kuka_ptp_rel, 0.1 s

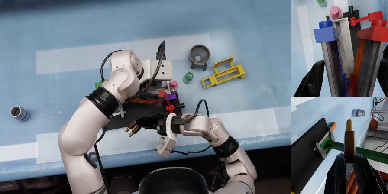R joints -30 -28 20 -14 -36 -38 54, 242 38 140, 20 87 -45, 12 44 89, 12. L joints -116 33 -90 30 -43 45 -75, 331 13 214, 0 -25 -97, -100 1 -1, 66. Camera 86 37 952, 28 -3 -96, -10 -100 0

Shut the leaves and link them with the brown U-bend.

R: GRIP(0.0)
L: PTP_REL {A1 -0.04, A2 -0.42, A3 0.00, A4 0.81, A5 -0.12, A6 0.65, A7 0.19}
L: GRIP(47.9)
